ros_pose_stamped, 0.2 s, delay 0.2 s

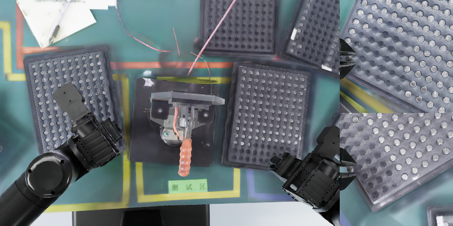R 172 -347 47, -1 0 -100, -64 -76 1, 8. L 256 92 43, -1 0 -100, 57 -82 -1, 8. Camera 300 1 874, 2 -8 -100, 0 -100 8
right_pose: {position: {x: 0.1715, y: -0.3474, z: 0.0470}, orientation: {x: 0.939, y: -0.343, z: -0.005, w: 0.004}}
right_gripper: {position: 0.0084}
left_pose: {position: {x: 0.2564, y: 0.0924, z: 0.0427}, orientation: {x: -0.955, y: -0.298, z: 0.003, w: 0.002}}
left_gripper: {position: 0.0082}

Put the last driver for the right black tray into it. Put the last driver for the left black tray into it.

right_pose: {position: {x: 0.2224, y: -0.3032, z: 0.0441}, orientation: {x: 0.940, y: -0.342, z: -0.003, w: -0.001}}
right_gripper: {position: 0.0013}
left_pose: {position: {x: 0.3385, y: 0.1114, z: 0.0347}, orientation: {x: -0.954, y: -0.301, z: -0.002, w: 0.001}}
left_gripper: {position: 0.0018}
